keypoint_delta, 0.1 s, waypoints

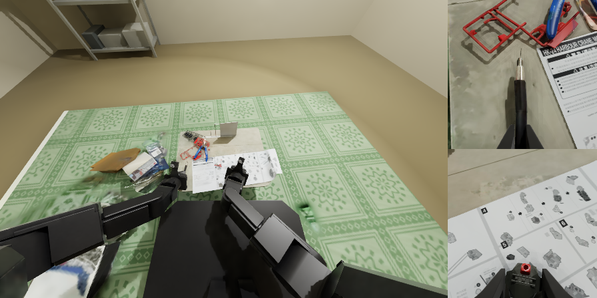R 80 622 246, 26 61 75, 94 1 -34, 27. L -210 621 216, 10 67 73, 99 1 -15, 8. Base. Camera 645, 0 86 50, 100 0 0

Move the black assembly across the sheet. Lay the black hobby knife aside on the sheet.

R501500501513500496486500505 L499504499493498501509498499 B500500499
